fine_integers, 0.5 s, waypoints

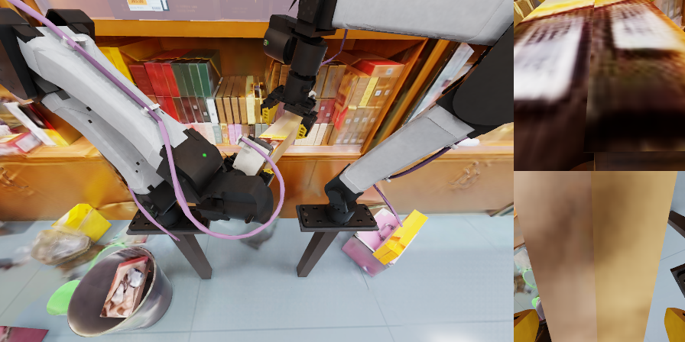R 153 -80 705, 11 15 -98, -53 -83 -18, 79. L 71 -7 639, 84 -47 -26, -53 -82 -22, 50. Camera -252 5 928, 73 -3 -69, -2 -100 1
15327,-8022,70489,-28484,8353,-968,7923,7092,-728,63925,22131,-8618,17938,5016

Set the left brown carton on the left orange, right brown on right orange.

15572,-7815,69634,-28492,8454,-1171,8002,7092,-728,63925,22130,-8617,17938,903
